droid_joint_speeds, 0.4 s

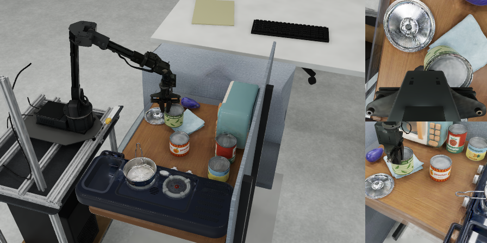R joints 17 7 21 0 62 -89, 289 90 91, -2 -1 -100, 96 28 -2, 6. Camera 658 -913 956, -22 72 -66, 96 29 0

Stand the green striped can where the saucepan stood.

[-0.47, -0.53, 0.77, 0.02, -0.25, -0.47, 1.00]
